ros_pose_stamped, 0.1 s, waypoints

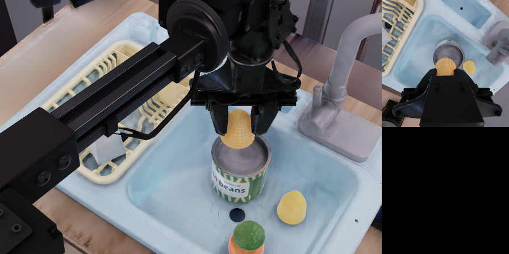R 331 -33 151, 1 0 -100, 54 -84 0, 24. Camera 28 -172 571, 51 33 -79, 54 -84 0
pose: {position: {x: 0.3311, y: -0.0328, z: 0.1510}, orientation: {x: -0.960, y: -0.279, z: -0.006, w: 0.000}}
gripper: {position: 0.0242}

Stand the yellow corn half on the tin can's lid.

pose: {position: {x: 0.3384, y: -0.0368, z: 0.1244}, orientation: {x: -0.960, y: -0.278, z: -0.004, w: -0.002}}
gripper: {position: 0.0177}
